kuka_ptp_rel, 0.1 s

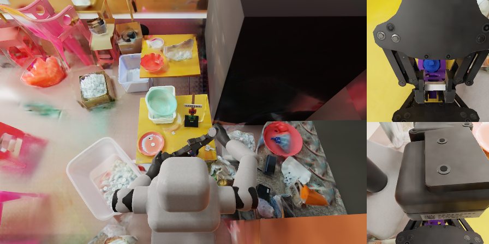R joints 51 22 -87 -47 22 -21 63, 356 -40 71, -31 67 -68, 91 41 -1, 22. L joints -5 13 38 -72 8 16 -32, 359 -48 14, 30 -66 -69, -91 -41 -1, 14. Camera -83 4 1414, 46 -1 -89, -2 -100 0

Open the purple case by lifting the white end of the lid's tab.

R: PTP_REL {A1 0.03, A2 -0.14, A3 0.01, A4 0.27, A5 0.01, A6 -0.12, A7 0.07}
R: GRIP(10.7)
L: PTP_REL {A1 0.00, A2 0.05, A3 -0.02, A4 -0.04, A5 -0.01, A6 -0.02, A7 -0.02}
L: GRIP(29.7)
